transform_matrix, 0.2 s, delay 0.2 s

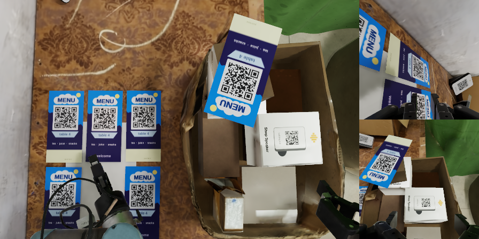R 379 -282 429, 49 1 -87, -3 -100 -2, 88. L 398 211 85, 78 45 -44, 51 -4 86, 24. Camera 444 1 859, 9 -4 -99, 0 -100 4
right matrix: 0.873 -0.027 0.487 0.379 -0.035 -0.999 0.007 -0.282 0.486 -0.024 -0.873 0.429; gripper: 0.088
left matrix: -0.373 0.507 0.777 0.398 0.892 -0.035 0.451 0.211 0.256 0.861 -0.439 0.085; gripper: 0.024

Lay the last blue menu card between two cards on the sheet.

left matrix: 0.085 0.291 0.953 0.431 0.993 -0.102 -0.058 0.087 0.081 0.951 -0.298 0.174
